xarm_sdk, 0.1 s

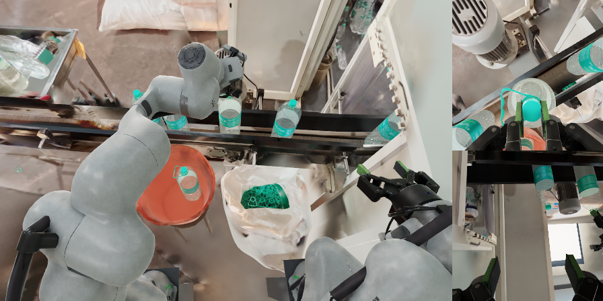R 245 -358 536, 84 3 -54, -2 100 2, 87. L 628 -25 377, 39 -30 -87, -61 -79 -1, 25. Camera 24 25 1115, 45 -3 -89, -6 -100 0
right.set_servo_cartesian([245.0, -357.7, 536.3, 178.0, 57.0, 179.7])
right.set_gripper_position(846)
left.set_servo_cartesian([627.9, -25.3, 377.0, -179.5, -29.5, -37.9])
left.set_gripper_position(245)

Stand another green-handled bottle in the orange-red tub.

left.set_servo_cartesian([626.9, -25.7, 379.1, -179.4, -29.4, -38.4])
left.set_gripper_position(0)
